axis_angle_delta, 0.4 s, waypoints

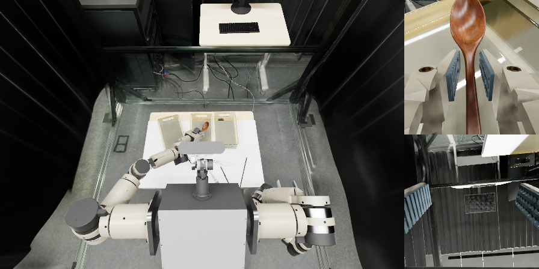R 230 -451 190, 96 -1 -28, 3 100 8, 76. L 617 8 61, 62 -41 -67, -55 -84 0, 20. Camera -92 -6 1303, 48 1 -87, 0 -100 -1

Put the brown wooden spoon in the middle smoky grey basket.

left position: 0.0 -0.1 -1.7; rotation: 0.42 -0.55 -0.72 0.2; gripper: 0.0
